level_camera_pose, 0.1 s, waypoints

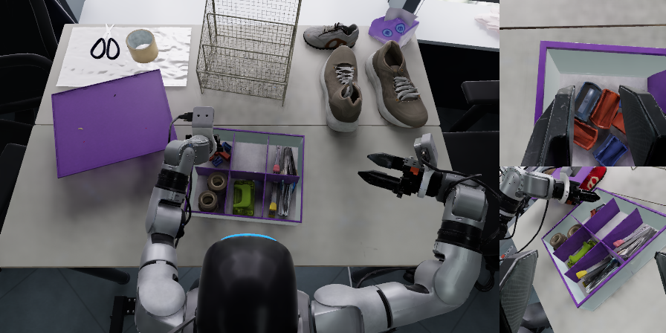R 250 622 286, -86 27 43, 50 54 68, 77. L -94 791 441, 9 78 62, 100 -6 -6, 26. Camera 851, 1 91 41, 100 -1 0
R563655321414527543550554568077 L476698360509578562600494494026

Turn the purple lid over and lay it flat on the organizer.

R563655321414527543550553568078 L479691358509574566600492495026
